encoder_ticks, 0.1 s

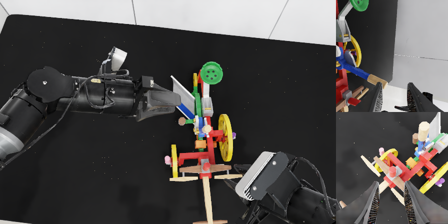R joints 27 57 -54 22 52 -34, 209 -121 235, 40 58 -71, 82 -57 0, 25. L joints -21 91 -78 -68 58 -1, 329 9 268, 17 -90 -40, 5 -39 92, 25. Camera 103 -8 800, 36 3 -93, 9 -100 0
2361,2699,1433,2293,2641,1656,25,1810,3087,1159,1279,2712,2037,25

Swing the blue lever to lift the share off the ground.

2354,2684,1416,2286,2667,1668,26,1813,3085,1154,1290,2729,2023,25
